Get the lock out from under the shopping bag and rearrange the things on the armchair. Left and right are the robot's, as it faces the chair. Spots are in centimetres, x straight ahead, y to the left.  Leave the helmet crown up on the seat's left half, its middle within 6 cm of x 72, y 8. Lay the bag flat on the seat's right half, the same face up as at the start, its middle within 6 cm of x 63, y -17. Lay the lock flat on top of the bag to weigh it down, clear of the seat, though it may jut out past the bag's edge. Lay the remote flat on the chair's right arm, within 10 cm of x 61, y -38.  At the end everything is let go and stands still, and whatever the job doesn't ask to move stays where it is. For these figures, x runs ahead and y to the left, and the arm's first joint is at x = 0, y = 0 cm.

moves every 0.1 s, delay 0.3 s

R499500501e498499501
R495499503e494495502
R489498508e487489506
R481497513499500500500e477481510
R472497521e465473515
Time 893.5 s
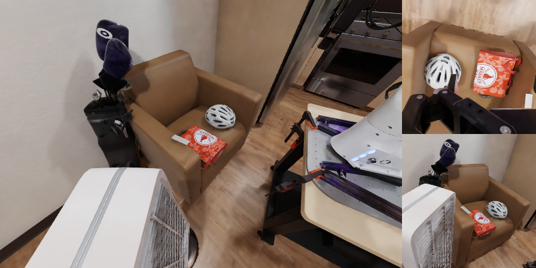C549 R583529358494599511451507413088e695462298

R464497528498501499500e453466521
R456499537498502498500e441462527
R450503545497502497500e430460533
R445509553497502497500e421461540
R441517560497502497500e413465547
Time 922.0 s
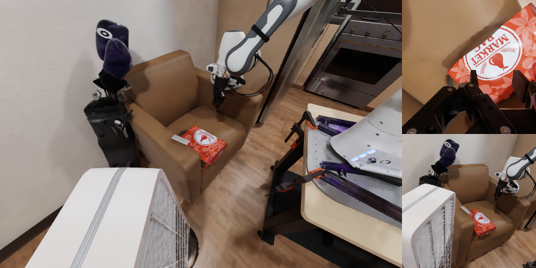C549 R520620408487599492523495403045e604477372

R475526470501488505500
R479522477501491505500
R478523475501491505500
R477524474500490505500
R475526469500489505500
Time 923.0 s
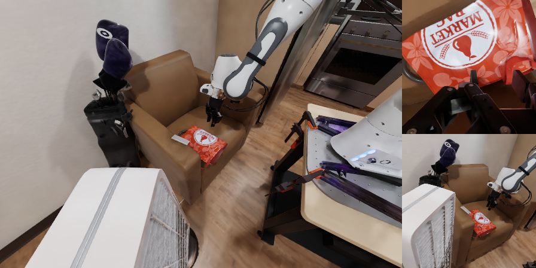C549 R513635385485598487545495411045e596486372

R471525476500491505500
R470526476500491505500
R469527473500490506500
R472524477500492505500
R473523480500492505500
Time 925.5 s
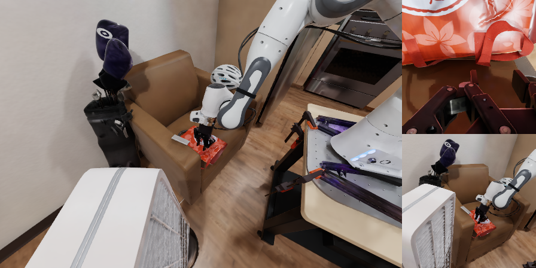C549 R499653357482596480570499429045e584505368

R501497500
R502497500
R503498500
R503498501
R503498501
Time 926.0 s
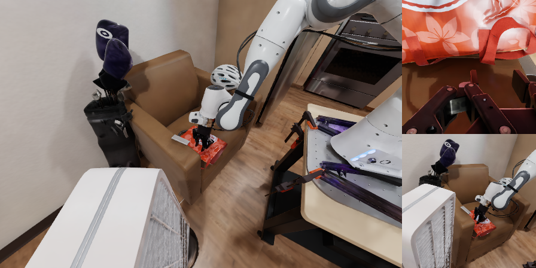C549 R497654357480596480570499429045e583507369

R503498500
R503498500
R503498499
R503498499
R503499499
R503498499
R502498500
R501498500
R501498501
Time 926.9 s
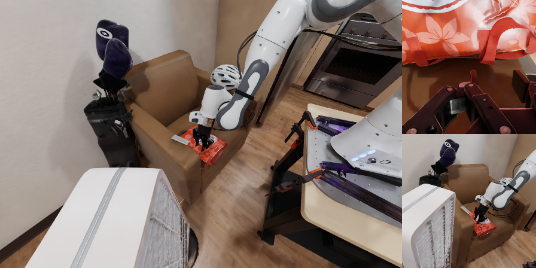C549 R497654357480596479570499428045e584507369

R498510498
R496523495
R495523495
R492531494
R488534496
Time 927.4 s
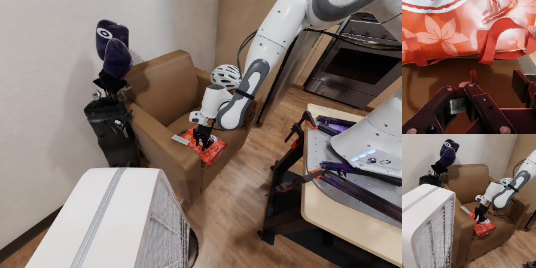C549 R498654357481596479570499428045e584507369

R486534498
R485533499
R486531501503500502500
R486529501503500502500
R488524502503499501500
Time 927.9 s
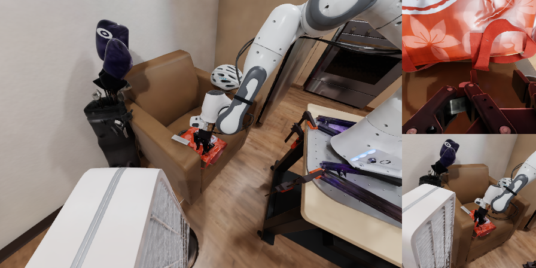C549 R498660354482596478570497429045e582511369

R488522502
R489521503
R490522503
R491523503
R492522502
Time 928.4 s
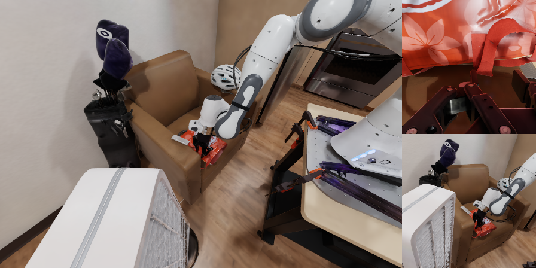C549 R497665353481596478570497429045e581516368

R492520503
R492517503
R493515504
R493514504
R494513503
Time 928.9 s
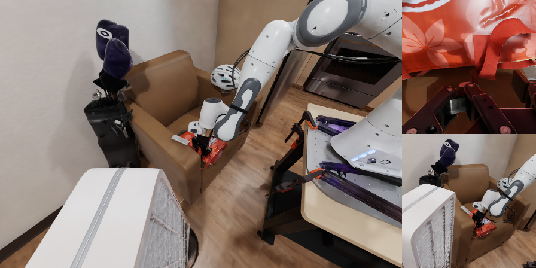C549 R496668352481596478570497429045e580519367

R495512502
R495509502
R496504502
R497501503
R499498502
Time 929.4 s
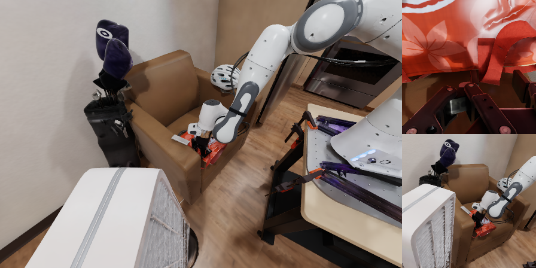C549 R495671353482596480571499429045e579522366

R501498501
R502498500
R503498499
R503498499
R503498499
